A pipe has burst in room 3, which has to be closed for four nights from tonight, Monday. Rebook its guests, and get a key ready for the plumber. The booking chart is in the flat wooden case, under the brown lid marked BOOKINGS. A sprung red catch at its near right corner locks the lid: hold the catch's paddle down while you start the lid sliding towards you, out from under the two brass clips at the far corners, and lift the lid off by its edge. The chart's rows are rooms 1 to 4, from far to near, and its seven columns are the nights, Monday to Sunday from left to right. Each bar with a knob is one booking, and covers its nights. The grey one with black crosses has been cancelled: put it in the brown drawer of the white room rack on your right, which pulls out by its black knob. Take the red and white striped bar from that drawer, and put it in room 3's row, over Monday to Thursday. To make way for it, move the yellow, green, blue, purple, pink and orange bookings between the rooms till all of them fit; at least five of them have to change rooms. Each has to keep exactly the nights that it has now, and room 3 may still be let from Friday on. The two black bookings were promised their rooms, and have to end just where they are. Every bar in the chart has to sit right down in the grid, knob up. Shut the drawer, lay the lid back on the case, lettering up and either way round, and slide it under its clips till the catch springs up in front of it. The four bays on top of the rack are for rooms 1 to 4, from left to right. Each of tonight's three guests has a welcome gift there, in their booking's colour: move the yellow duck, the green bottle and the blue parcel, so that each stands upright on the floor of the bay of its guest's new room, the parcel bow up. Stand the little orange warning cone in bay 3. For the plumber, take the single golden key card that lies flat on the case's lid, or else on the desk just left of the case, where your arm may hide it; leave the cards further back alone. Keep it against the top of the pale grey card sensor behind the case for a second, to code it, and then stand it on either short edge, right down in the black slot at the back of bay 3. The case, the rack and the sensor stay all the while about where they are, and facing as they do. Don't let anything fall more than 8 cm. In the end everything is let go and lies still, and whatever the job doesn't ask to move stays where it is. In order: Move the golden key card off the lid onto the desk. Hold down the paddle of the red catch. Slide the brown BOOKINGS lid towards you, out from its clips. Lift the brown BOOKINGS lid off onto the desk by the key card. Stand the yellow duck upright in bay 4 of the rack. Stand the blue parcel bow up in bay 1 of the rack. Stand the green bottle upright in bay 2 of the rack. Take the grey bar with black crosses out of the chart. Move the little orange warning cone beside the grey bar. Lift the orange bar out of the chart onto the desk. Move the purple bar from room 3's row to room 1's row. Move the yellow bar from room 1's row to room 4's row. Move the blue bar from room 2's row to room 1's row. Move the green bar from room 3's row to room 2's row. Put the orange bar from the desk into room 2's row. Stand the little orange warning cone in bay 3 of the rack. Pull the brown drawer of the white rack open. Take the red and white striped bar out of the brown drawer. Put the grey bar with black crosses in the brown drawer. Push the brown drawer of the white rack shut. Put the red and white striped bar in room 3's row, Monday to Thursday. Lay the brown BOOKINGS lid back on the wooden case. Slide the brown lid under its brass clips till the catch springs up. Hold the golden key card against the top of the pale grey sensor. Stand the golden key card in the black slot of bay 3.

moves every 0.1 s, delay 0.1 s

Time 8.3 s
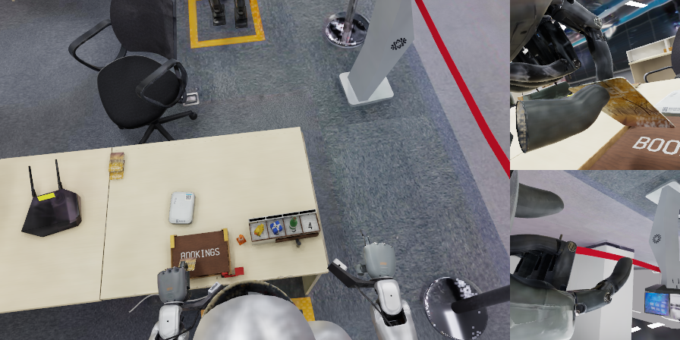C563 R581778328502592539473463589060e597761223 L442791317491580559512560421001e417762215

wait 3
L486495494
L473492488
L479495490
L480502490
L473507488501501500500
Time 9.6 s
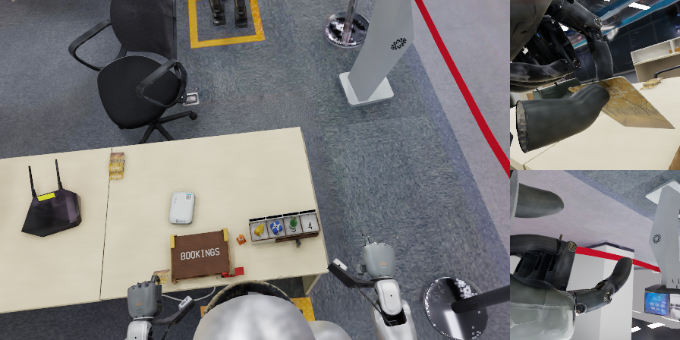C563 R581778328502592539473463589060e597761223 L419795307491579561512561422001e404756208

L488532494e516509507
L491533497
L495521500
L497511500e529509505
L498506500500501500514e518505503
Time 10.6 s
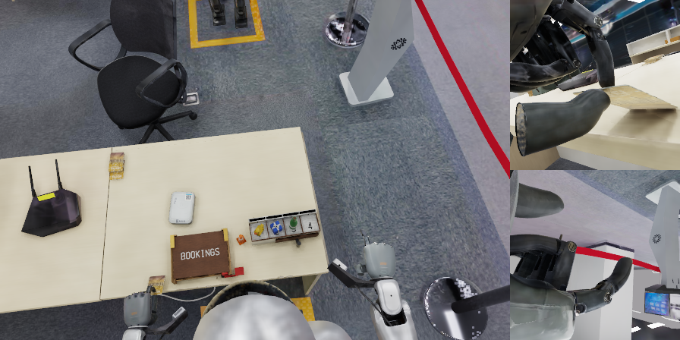C563 R581778328502592539473463589060e597761223 L413812302493582557510557419007e416760210

L501515495496499499514
L501513499497500500511
L501510502498501500518
L501508504498500499515
L500506505499500499523e507504508
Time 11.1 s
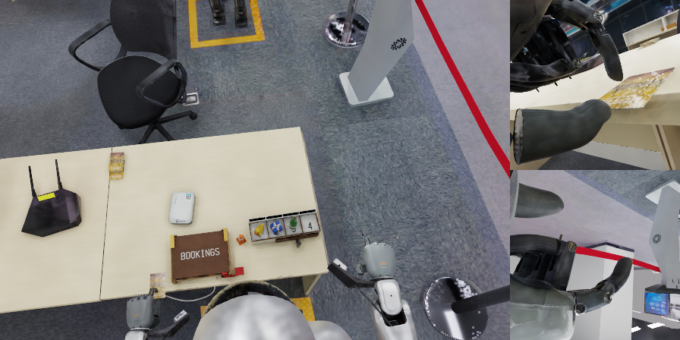C563 R581778328502592539473463589060e597761223 L413819300493585552510552415027e419761212

L500506505499500500518e508504508
L501504497500500500509
L502502490
L502502491
L501497494
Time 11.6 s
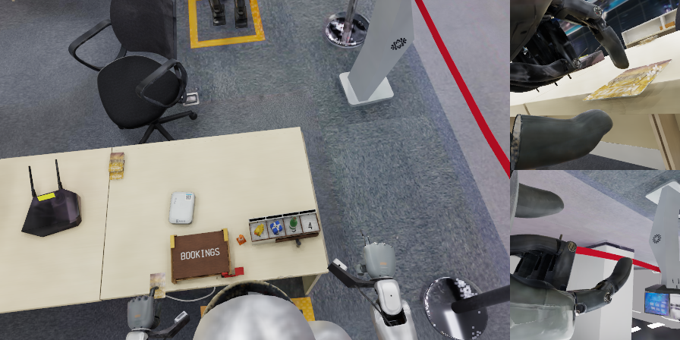C563 R581778328502592539473463589060e597761223 L413820299494586551510552415044e420762213

L501491494
L501489496e508496490
L500489499e508497492
L500493501
hold
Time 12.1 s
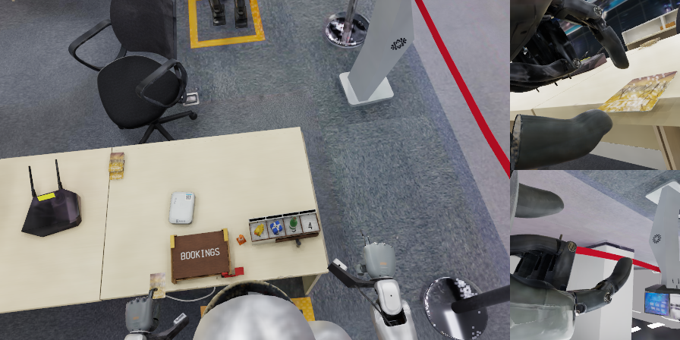C563 R581778328502592539473463589060e597761223 L413816298494586551510552415044e422760209

hold
hold
R497502501499500501500e499501501
R487509503497499503500e496504505
R474518506495498505500e491508511
R460524509493496507500e486511517
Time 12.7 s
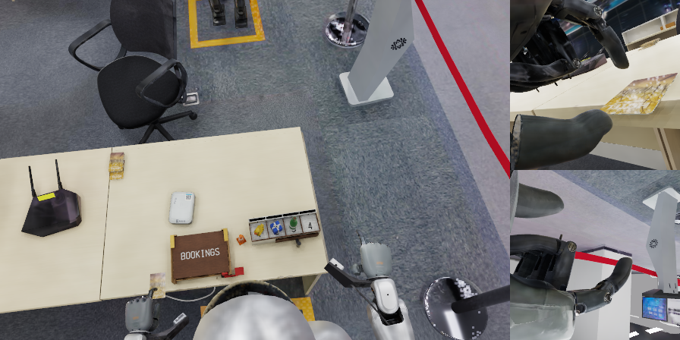C563 R576781328499593536472465590060e595762225 L413816298494586551510551415044e422760209

R447527511492494508500e482513523
R435527511491492508500e478513528
R424525509490490507500e475513532
R417520506491488505500e474511536
R413516503492485502500e473508539
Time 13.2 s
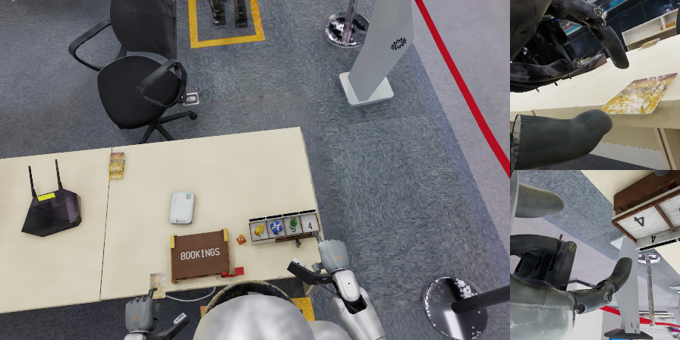C563 R543796331483597516461478590060e586768237 L413816298494586551510551415044e422760209

R414512499493484499500e472505540
R419508495496483497500e472502540
R427505492498483494500e473499538
R437504491500484491500e475496536
R448502492502485491500e477494533
